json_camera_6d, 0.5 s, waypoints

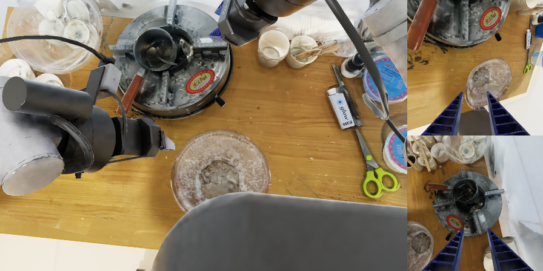R 19 -175 737, -50 9 86, 26 -93 25, 41. L -69 19 751, 49 4 87, 86 -17 -48, 41. Camera 868, 0 -19 -98
{"right": {"position": [0.019, -0.175, 0.737], "rotation": [-0.826, -0.346, -0.446, 0.257, -0.934, 0.247], "gripper": 0.041}, "left": {"position": [-0.069, 0.019, 0.751], "rotation": [-0.129, -0.985, 0.113, 0.863, -0.168, -0.477], "gripper": 0.041}}

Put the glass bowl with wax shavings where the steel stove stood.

{"right": {"position": [0.019, -0.175, 0.738], "rotation": [-0.826, -0.344, -0.447, 0.256, -0.935, 0.247], "gripper": 0.042}, "left": {"position": [-0.070, 0.012, 0.747], "rotation": [-0.129, -0.985, 0.112, 0.863, -0.168, -0.476], "gripper": 0.041}}
